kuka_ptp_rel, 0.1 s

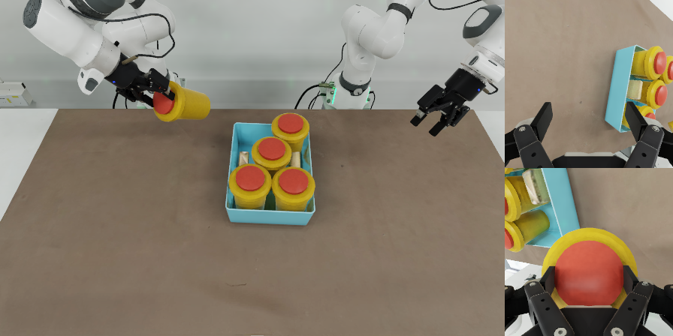R joints 31 -25 -27 -133 24 105 11, 394 -260 248, -15 55 -82, -22 -83 -52, 76. L joints -64 -54 63 -136 22 127 -23, 494 427 245, 32 -50 -81, 12 -82 56, 88. Camera 1077 -23 868, -59 1 -81, 0 100 1

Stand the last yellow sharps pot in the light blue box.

R: PTP_REL {A1 1.20, A2 -0.81, A3 2.92, A4 -0.24, A5 -1.37, A6 3.26, A7 -1.45}
R: GRIP(35.5)
